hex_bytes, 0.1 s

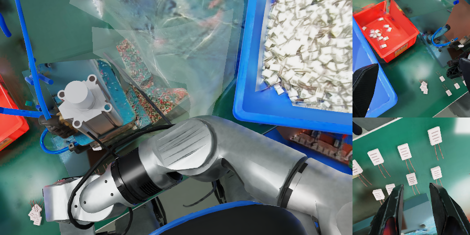R -159 719 -3, -11 99 3, -99 -11 -13, 26. L -276 543 -38, 3 59 81, 100 -4 -1, 82. Camera 747, 0 98 18, 100 0 0

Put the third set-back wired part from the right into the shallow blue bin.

7FC802811800800800B19800800800800800800000
